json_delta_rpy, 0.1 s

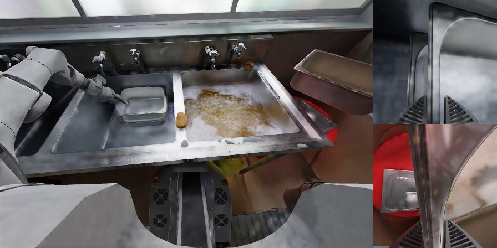R 381 -731 142, 58 -21 -79, 71 59 37, 24. L 596 456 -130, 30 -30 -90, 10 -93 34, 23. Base. Head 0 57. Camera 44 25 449, 55 0 -83, 0 -100 0

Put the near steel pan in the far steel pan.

{"right": {"grip": 0.00}, "left": {"position": {"x": 4.9, "y": -0.2, "z": 1.6}, "rotation": {"roll": 0.8, "pitch": -0.6, "yaw": 0.0}, "grip": 0.00}}
